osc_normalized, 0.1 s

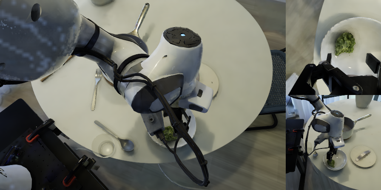R 475 -270 92, -9 -15 -98, 49 85 -18, 68. Camera 273 -321 671, 35 30 -89, 65 -76 0

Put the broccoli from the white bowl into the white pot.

[-0.005, -0.003, -0.034, 0.000, 0.000, 0.000, -0.63]
